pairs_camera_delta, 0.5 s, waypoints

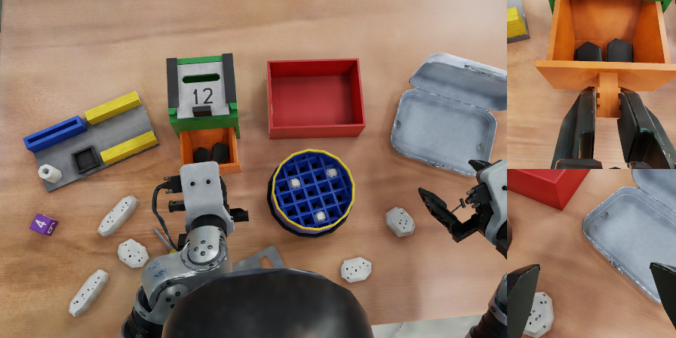R 280 16 613, -38 -54 76, 89 -44 13, 82. L -65 18 665, -5 -58 81, 99 -11 -2, 15. Camera 689, 0 -25 -97

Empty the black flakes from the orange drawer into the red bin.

R: position x=+0 y=+0 z=+0 | L: position x=+1 y=+17 z=-4 rotation rx=-0.4 ry=-0.1 rz=+0.4 grip=-15
